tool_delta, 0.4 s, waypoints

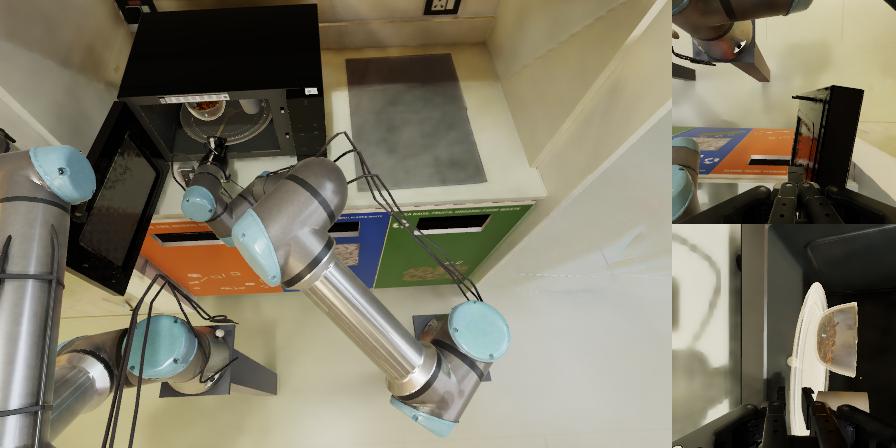R -351 843 715, -5 38 93, -2 -93 38, 19. L -529 632 356, 0 100 8, -100 0 -7, 0. Camera 921, -1 88 47, 100 2 0

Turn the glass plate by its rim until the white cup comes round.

R417512509497560475501 L500500500500502500499
